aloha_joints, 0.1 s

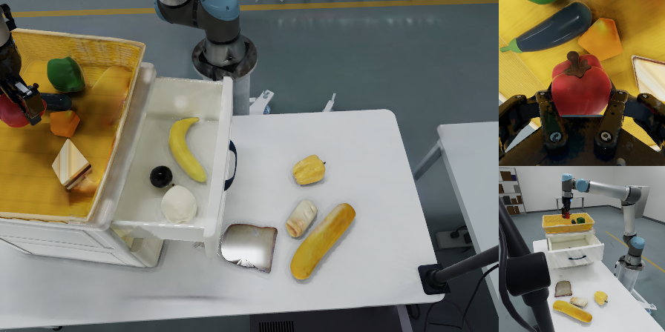R joints 99 -105 -65 -93 82 199, 647 -65 419, 14 -12 -98, 18 98 -10, 60. Camera 832 501 967, -42 -21 -88, -43 90 0
[1.733, -1.841, -1.134, -1.629, 1.438, 3.467, 0.69]

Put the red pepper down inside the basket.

[1.704, -1.859, -1.187, -1.556, 1.440, 3.437, 0.23]
